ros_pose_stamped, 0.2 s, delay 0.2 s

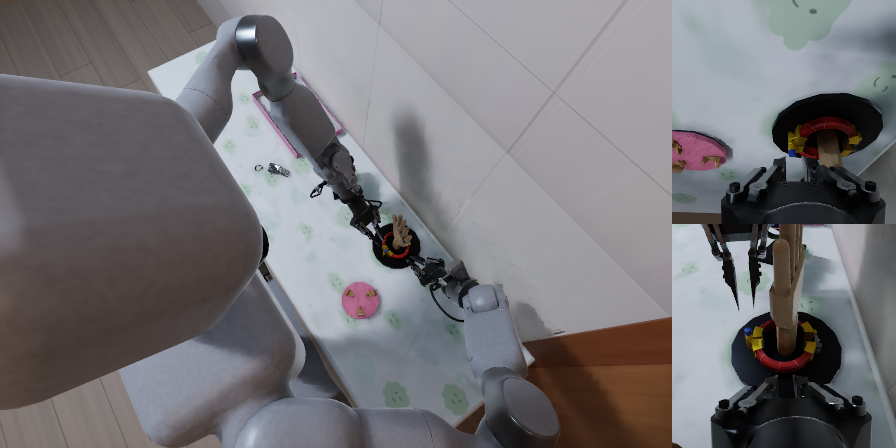R 474 -34 29, -4 72 -69, 100 5 0, 16. L 422 56 64, 12 -70 -70, 99 17 0, 17. Camera 107 -174 1105, 21 31 -93, 83 -56 0
right_pose: {position: {x: 0.4743, y: -0.0343, z: 0.0293}, orientation: {x: -0.632, y: -0.668, z: -0.271, w: 0.284}}
right_gripper: {position: 0.0164}
left_pose: {position: {x: 0.4216, y: 0.0560, z: 0.0641}, orientation: {x: 0.597, y: 0.704, z: -0.248, w: 0.295}}
left_gripper: {position: 0.0173}

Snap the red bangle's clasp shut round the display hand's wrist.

right_pose: {position: {x: 0.4744, y: -0.0343, z: 0.0293}, orientation: {x: -0.632, y: -0.667, z: -0.271, w: 0.285}}
right_gripper: {position: 0.0158}
left_pose: {position: {x: 0.4201, y: 0.0570, z: 0.0905}, orientation: {x: 0.597, y: 0.703, z: -0.249, w: 0.295}}
left_gripper: {position: 0.0178}
